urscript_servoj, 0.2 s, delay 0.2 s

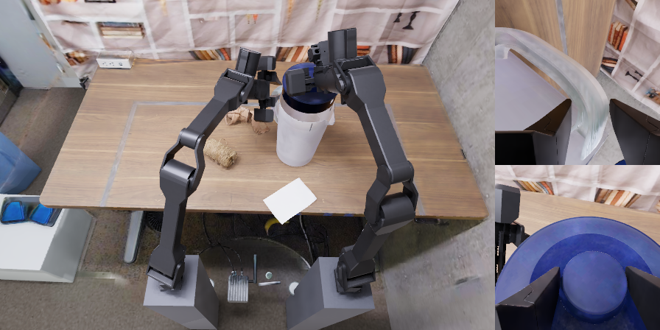R joints 15 98 113 -53 0 0, 450 -131 354, 76 20 -61, 25 -97 0, 46. L joints -24 121 114 -28 22 -108, 515 -55 242, 54 -65 -54, 70 -1 71, 26. Camera -187 39 913, 53 0 -84, 1 -100 1
servoj([0.2557, 1.7081, 1.9782, -0.9319, 0.0008, 0.0045]) # right
rq_move(118) # right
servoj([-0.4268, 2.1199, 1.9976, -0.4915, 0.3843, -1.8800]) # left
rq_move(179) # left

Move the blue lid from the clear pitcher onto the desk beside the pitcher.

servoj([0.1330, 1.6555, 1.9308, -0.9405, -0.0495, -0.0373]) # right
rq_move(250) # right
rq_move(204) # left
